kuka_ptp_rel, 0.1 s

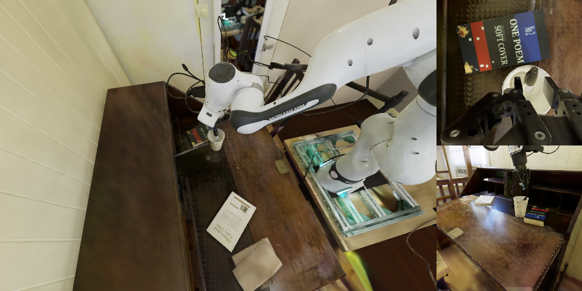R joints -18 13 -10 -113 -16 135 -110, 545 -333 177, 2 -28 -96, -100 -7 0, 32. Camera 637 126 746, -13 -51 -85, -97 23 1

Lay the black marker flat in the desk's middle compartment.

PTP_REL {A1 -0.14, A2 -0.01, A3 -0.20, A4 -0.39, A5 0.01, A6 0.47, A7 -0.24}
